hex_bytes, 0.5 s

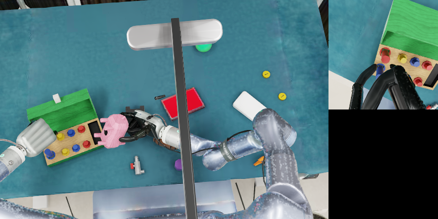R -139 1190 376, -89 -32 -33, -43 34 83, 60, tips -12 87 129, -24 136 147, -25 78 85, -39 80 71, -56 81 63. L -388 1240 369, -1 100 1, 78 0 62, 25, tips 30 94 119, 54 119 140, 40 78 77, 54 79 64, 69 81 54. Camera 1331, 0 94 35, 100 0 0

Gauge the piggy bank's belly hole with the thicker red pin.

800800800800800800DD080080080080080080080080080080080080080080080084482D8D28197F1762AF8800800800800800800800800800800800800800800800
